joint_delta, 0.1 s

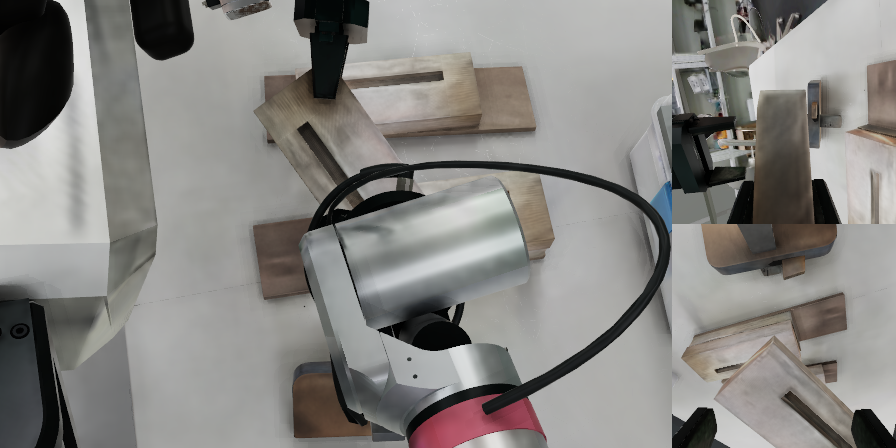R joints -104 -69 84 -136 100 -56 -65, 251 -47 237, 5 34 -94, -95 32 7, 85. L joints -59 84 -68 -108 -23 -52 114, 238 125 227, -25 -87 -42, 11 40 -91, 28. Camera 161 -311 988, 7 37 -93, 98 -19 0

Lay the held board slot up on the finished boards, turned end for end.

R501513489545433547229501 L501499498500500501497484
